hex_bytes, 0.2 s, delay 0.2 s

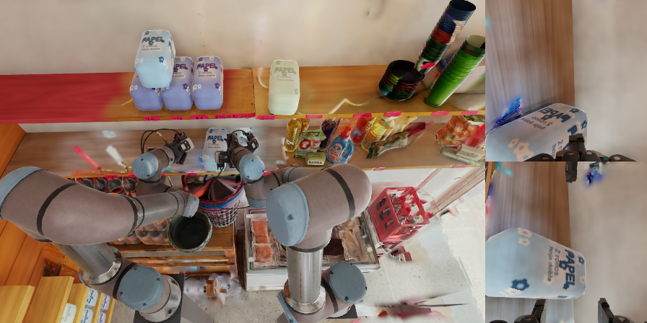R -74 906 707, -32 58 75, 3 -78 62, 52. L -242 899 708, 27 60 76, 4 -79 61, 0. Camera 1096, -1 82 57, 100 1 0

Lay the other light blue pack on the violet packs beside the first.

7E17E482480080080066A7F77E682D800800800FFF
